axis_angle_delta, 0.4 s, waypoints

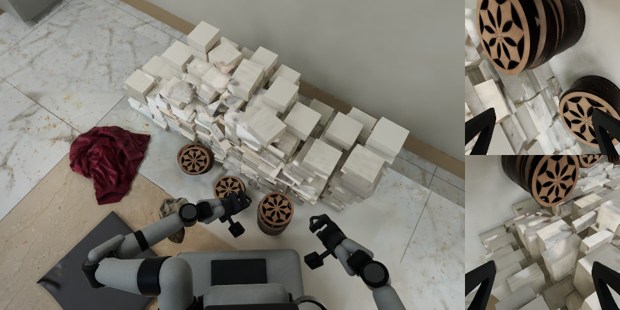R 227 -262 382, 55 17 -82, 57 64 51, 89. L 343 -11 241, 23 -58 -78, -30 72 -62, 89. Camera 44 42 1382, 41 -2 -91, -2 -100 1

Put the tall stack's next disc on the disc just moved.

right position: 0.0 0.0 0.0; rotation: 0.44 0.65 0.61 0.1; gripper: 9.0
left position: -2.6 -6.5 -0.5; rotation: 0.94 0.25 -0.23 4.1; gripper: 9.0
